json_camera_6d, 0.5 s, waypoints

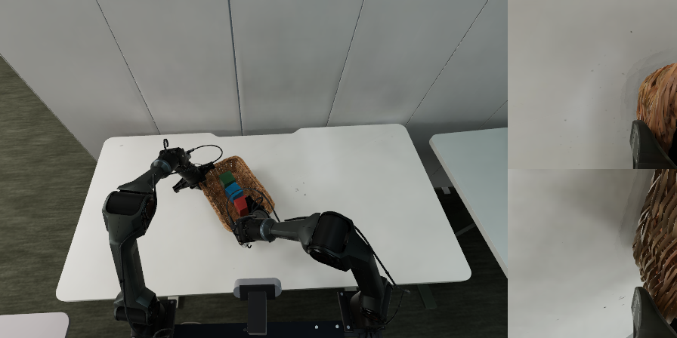R 36 160 965, 25 -2 97, -49 -87 11, 14. L -198 60 1035, 22 43 87, 83 -55 6, 15. Camera 980, -2 -54 -84
{"right": {"position": [0.036, 0.160, 0.965], "rotation": [-0.837, 0.499, 0.227, -0.487, -0.867, 0.111], "gripper": 0.014}, "left": {"position": [-0.198, 0.060, 1.035], "rotation": [-0.509, -0.712, 0.484, 0.831, -0.552, 0.062], "gripper": 0.015}}

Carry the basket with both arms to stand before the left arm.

{"right": {"position": [-0.060, 0.084, 0.996], "rotation": [-0.492, 0.871, 0.010, -0.862, -0.485, -0.147], "gripper": 0.000}, "left": {"position": [-0.315, 0.125, 0.980], "rotation": [-0.924, -0.309, 0.225, 0.364, -0.892, 0.267], "gripper": 0.000}}
